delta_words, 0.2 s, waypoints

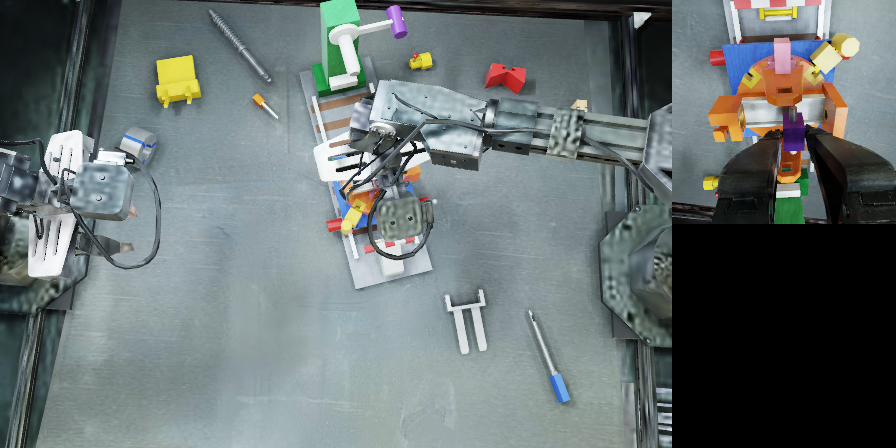R 51 820 282, -1 100 1, -97 -1 -24, 15. L -237 730 179, 48 88 -4, 5 2 100, 33. Camera 948, 1 97 25, 100 -1 0

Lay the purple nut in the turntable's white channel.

R right 1 down 11 near 1 tipaway 0 close 15 L open 1
